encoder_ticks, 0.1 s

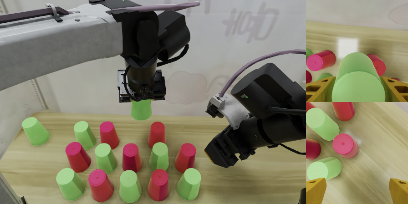R joints 54 58 50 -54 7 13, 159 -128 162, 38 31 -87, 63 -78 0, 71. L joints -51 98 95 -71 -19 -51, 273 58 206, 42 1 -91, 4 -100 1, 47. Camera -84 56 544, 70 -6 -71, -6 -100 2
2657,2703,2616,1429,2132,2197,71,1463,3167,3130,1237,1831,1466,47

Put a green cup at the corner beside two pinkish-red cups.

2603,2647,2596,1405,2141,2190,75,1416,3261,3231,1205,1818,1428,37
